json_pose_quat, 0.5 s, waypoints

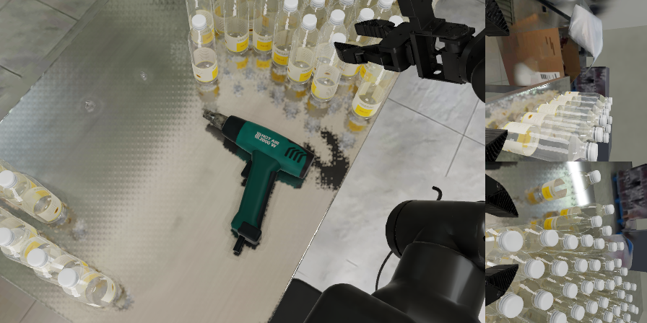R 275 -604 241, 79 -22 -57, -26 -96 0, 59. L 373 220 129, 95 -15 -27, -16 -99 1, 105. Camera 166 24 1007, 19 -33 -92, -86 -50 0
{"right": {"position": [0.275, -0.604, 0.241], "rotation": [0.063, 0.879, -0.116, 0.458], "gripper": 0.059}, "left": {"position": [0.373, 0.220, 0.129], "rotation": [0.052, 0.794, -0.058, 0.603], "gripper": 0.105}}

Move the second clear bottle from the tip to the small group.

{"right": {"position": [0.295, -0.610, 0.222], "rotation": [0.061, 0.879, -0.115, 0.459], "gripper": 0.058}}
